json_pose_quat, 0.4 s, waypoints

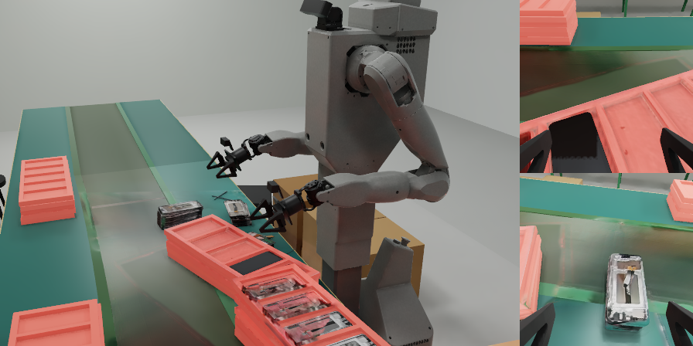R 444 -259 213, 92 11 -38, 15 -99 5, 89. L 438 242 210, 93 -1 -37, -1 -100 -1, 89. Camera 951 1707 943, -31 -89 -34, -94 33 0
{"right": {"position": [0.444, -0.259, 0.213], "rotation": [0.019, -0.829, -0.075, -0.554], "gripper": 0.089}, "left": {"position": [0.438, 0.242, 0.210], "rotation": [0.001, -0.827, 0.006, -0.562], "gripper": 0.089}}

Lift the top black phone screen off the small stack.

{"right": {"position": [0.407, -0.277, 0.169], "rotation": [0.091, -0.834, -0.295, -0.457]}, "left": {"position": [0.438, 0.243, 0.212]}}
